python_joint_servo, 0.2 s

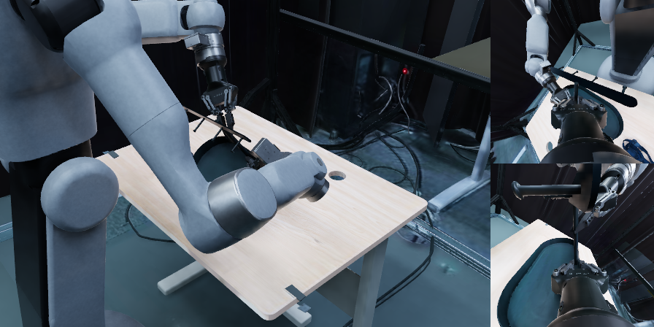R joints -50 51 -13 77 -5 32 -34, 465 -57 135, 31 88 -35, 82 -6 57, 15. L joints 23 -60 26 -88 7 -16 78, 401 -54 217, -23 -59 -78, -52 75 -41, 12. Camera -279 -893 816, 56 64 -53, 75 -66 0
right.servo_j([-0.878, 0.886, -0.228, 1.346, -0.079, 0.555, -0.587])
right.gripper.move(0.015)
left.servo_j([0.401, -1.050, 0.447, -1.530, 0.127, -0.285, 1.362])
left.gripper.move(0.012)

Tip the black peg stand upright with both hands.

right.servo_j([-0.829, 0.923, -0.265, 1.292, 0.034, 0.516, -0.726])
right.gripper.move(0.000)
left.servo_j([0.385, -1.064, 0.452, -1.424, 0.027, -0.263, 1.419])
left.gripper.move(0.000)
